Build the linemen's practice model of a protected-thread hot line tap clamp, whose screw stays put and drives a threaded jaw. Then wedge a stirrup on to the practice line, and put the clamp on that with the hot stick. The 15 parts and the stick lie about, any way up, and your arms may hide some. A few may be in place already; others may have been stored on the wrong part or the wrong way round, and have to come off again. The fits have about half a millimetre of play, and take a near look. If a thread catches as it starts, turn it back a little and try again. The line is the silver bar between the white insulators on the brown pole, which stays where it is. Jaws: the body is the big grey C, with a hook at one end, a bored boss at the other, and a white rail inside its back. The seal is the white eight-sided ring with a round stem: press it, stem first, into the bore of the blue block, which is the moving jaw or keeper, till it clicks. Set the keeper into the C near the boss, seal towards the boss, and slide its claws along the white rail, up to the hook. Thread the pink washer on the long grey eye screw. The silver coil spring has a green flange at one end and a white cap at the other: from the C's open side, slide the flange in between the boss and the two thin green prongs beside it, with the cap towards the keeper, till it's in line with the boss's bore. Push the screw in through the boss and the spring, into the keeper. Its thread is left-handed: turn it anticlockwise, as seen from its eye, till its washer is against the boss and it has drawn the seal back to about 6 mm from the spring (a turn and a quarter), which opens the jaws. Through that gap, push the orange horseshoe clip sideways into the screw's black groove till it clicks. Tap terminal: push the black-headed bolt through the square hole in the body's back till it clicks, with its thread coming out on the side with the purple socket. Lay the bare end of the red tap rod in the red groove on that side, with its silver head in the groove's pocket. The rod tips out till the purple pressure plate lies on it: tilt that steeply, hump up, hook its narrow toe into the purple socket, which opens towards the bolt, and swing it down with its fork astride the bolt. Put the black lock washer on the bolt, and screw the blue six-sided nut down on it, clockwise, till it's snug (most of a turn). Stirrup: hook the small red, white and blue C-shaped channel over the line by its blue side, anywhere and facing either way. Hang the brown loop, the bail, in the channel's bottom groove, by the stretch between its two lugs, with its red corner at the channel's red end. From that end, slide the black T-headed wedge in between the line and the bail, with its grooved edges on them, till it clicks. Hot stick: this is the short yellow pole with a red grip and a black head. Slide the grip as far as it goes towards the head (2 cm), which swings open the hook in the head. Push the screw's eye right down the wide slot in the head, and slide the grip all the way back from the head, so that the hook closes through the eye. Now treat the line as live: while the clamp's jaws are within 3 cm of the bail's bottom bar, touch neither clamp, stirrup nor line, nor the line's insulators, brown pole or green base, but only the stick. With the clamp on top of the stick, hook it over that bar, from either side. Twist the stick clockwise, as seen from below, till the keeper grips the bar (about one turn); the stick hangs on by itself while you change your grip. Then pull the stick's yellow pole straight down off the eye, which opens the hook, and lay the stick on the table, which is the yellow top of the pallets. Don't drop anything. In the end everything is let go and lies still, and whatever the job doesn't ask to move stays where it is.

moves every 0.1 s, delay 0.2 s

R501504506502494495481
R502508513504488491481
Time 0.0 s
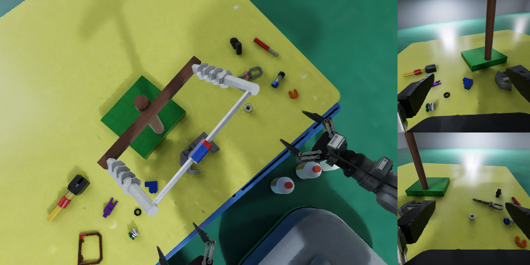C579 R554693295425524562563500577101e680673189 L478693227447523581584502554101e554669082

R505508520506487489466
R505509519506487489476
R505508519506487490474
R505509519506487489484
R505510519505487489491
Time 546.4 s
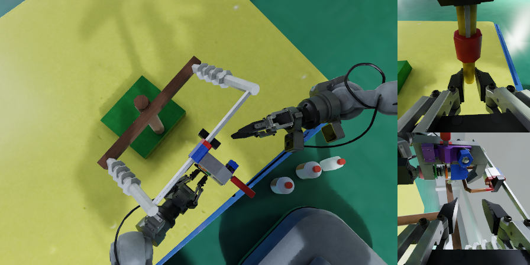C579 R514654280408474472525403508039e660625294 L501714267560543568576497435016e472648134

L496506503
L496506503
L496505503
L496506503
L496506504
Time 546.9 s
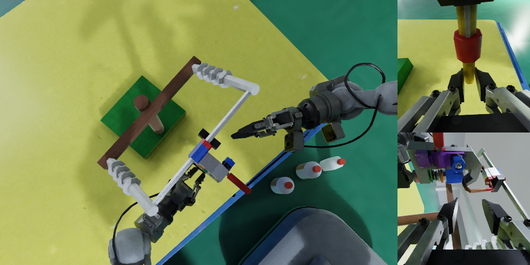C579 R514654280408474472525403508039e660625294 L499717268560543568576497435016e473649137

L496506504
L497504502
L498503500
L499503500
L499504501
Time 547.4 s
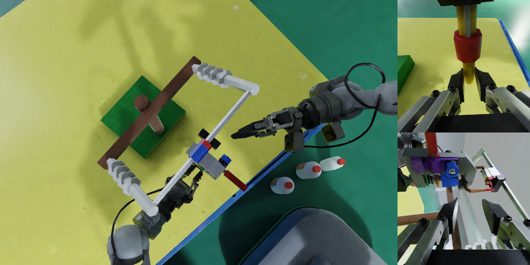C579 R514654280408474472525403508039e660625294 L498719270560543568576497435016e473651139

L500503500
hold
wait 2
L496501503502500501490
L491500507503500503490
L489500509503500504490
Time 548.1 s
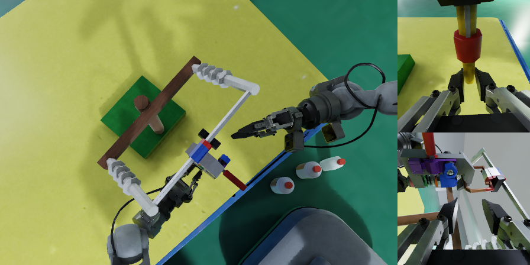C579 R514654280408474472525403508039e660625294 L497719271559543568576498435016e473651140

L487499509504500505490
L487499510504499505490
L487499510503499504490
L491500506
L492500505501499502490
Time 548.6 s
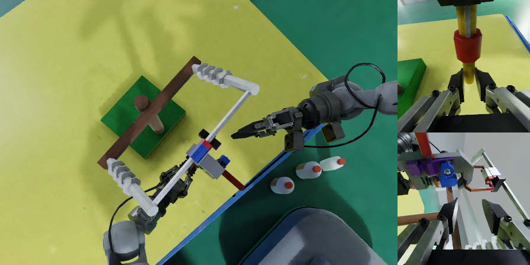C579 R514654280408474472525403508039e660625294 L493719275557543570575507435016e473651143

L492500505502499503490
L492500506502500503490
L493500504
L495500503501491500490
L496501502502483499490
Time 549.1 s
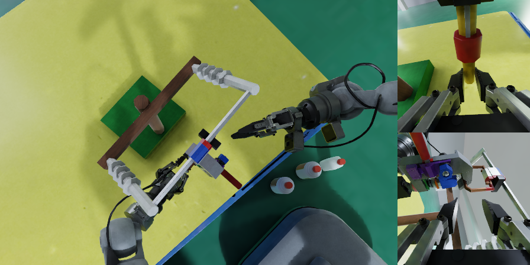C579 R514654280408474472525403508039e660625294 L490719277555542572575513435016e474651144

L503501497502482497490
L506501498501482497490
L505501498501482497490
L505501498501482497490
L504501498501482498490e514513479
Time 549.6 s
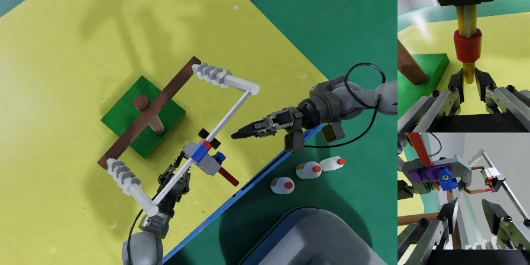C579 R514654280408474472525403508039e660625294 L487718279531539587591513461016e476653132

L504501498501482498490e515516482
L504501498502482497490
L504501498502483497490
L504501498501482497490
L503501499501482497490
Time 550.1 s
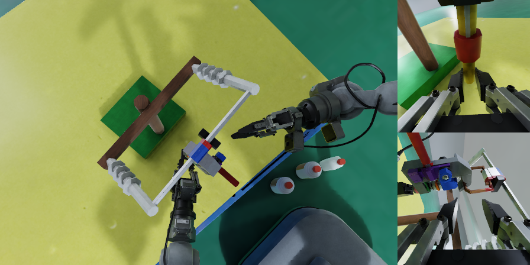C579 R514654280408474472525403508039e660625294 L486718279501535594599511495016e482659124

L504501499502482497490
L502501499502482498490
L503501499501482498490
L502501499501482498490
L502501499502482498490
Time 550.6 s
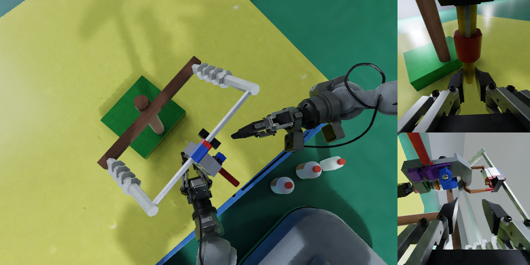C579 R514654280408474472525403508039e660625294 L485718279470533589595506530016e491669125

L502501499502482498490e534529516
L501501499501481498490e536528519
L499501499501481497490
L499501499502482498490
L498500499501481499490
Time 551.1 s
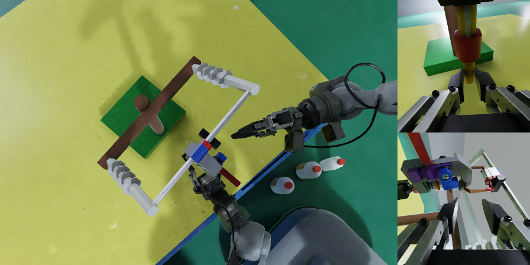C579 R514654280408474472525403508039e660625294 L485718278442532575579501561016e505683135

L499501499501481498490
L499501499502482498490
L498501499501489500490
L499501500499497500490
L497501498
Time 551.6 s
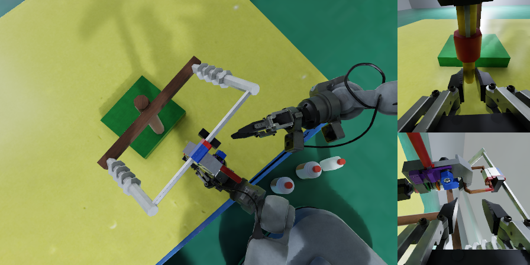C579 R514654280408474472525403508039e660625294 L485718278422533554556496583016e520690149

L498500498
L498500499
hold
hold
hold
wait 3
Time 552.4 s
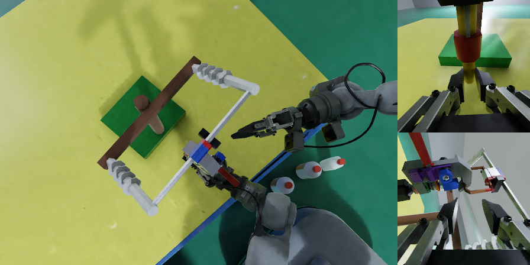C579 R514654280408474472525403508039e660625294 L484718278422533553555497584016e522691150

L500500499500500501523
L500500499500500501523
L501501499500500500519
L501502499500500500506
L501502499
L501503499
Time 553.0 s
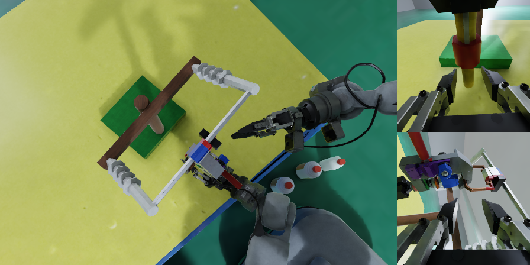C579 R514654280408474472525403508039e660625294 L484718278421532553555497584037e521691150

L501503499
L502503499
L502502499
L502502499
L502502500
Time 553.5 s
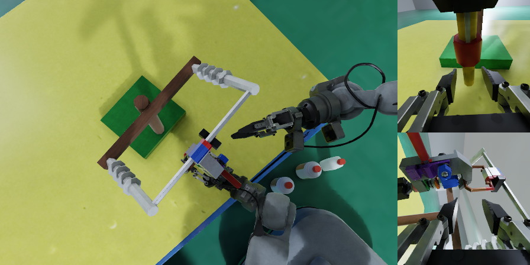C579 R514654280408474472525403508039e660625294 L484718278421532552554497584038e520690149

L502502500
L502502499
L502502499
L502502500
L502502500
L502502500
L502502499
L502502499
L502502500
L502502500
L502501500499508501500
L504501500499516502500
L502500496498518503500
L505500497498519503500
L505499498499519503500
L503498498499519503500
L502498498499518503500
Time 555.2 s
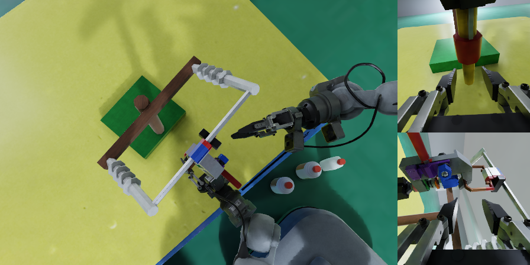C579 R514654280408474472525403508039e660625294 L485718278438530572576502565038e508684136

L501497498499518503500
L502499499499519502500
L500499499498518502500
L499500499498518502500
L499500499498518502500
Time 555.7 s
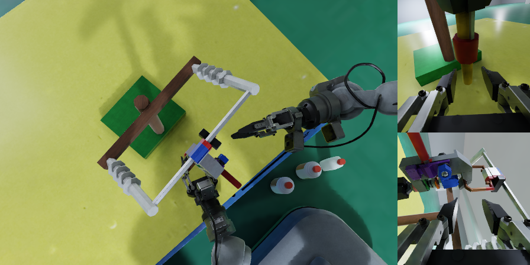C579 R514654280408474472525403508039e660625294 L487717278465529589594506535038e494673124

L497502498497518503500e486482492
L498501499498518503500e488485496
L494500500498517502500
L493499500498517503500
L494500500498517503500
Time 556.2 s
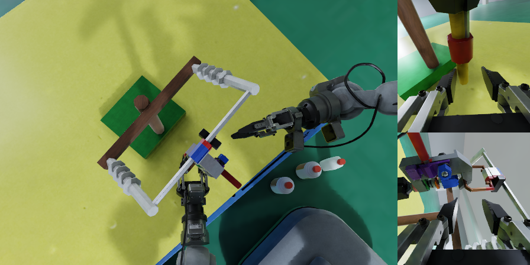C579 R514654280408474472525403508039e660625294 L488717277497532595599510500038e485663121

L496503499498517502500
L495502499498517502500
L495502499497518503500
L496501501498518503500
L495501501498517503500
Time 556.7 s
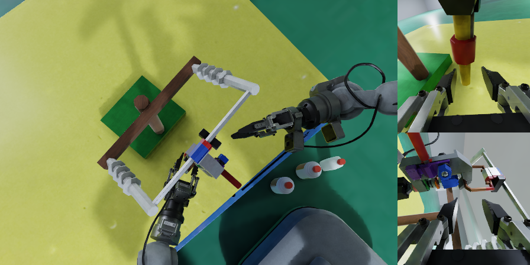C579 R514654280408474472525403508039e660625294 L488717277527536589593513466038e479657127

L495503500497517502500
L495502501498517502500
L494502502498517503500
L495503501498517503500
L494501501498517502500
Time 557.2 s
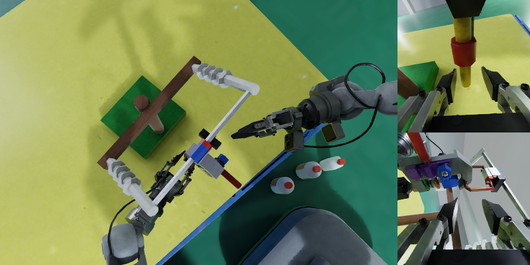C579 R514654280408474472525403508039e660625294 L489717276555540574575515436038e476654143

L495502501497517502500
L494502502497517503500
L494501502498517503500
L493501503499508501500
L492502503
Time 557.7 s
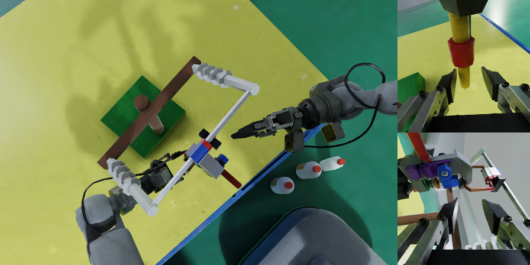C579 R514654280408474472525403508039e660625294 L490717276575545549547515413038e477651167

L496503497
hold
hold
L501501500499500500462
L501501500499500500462
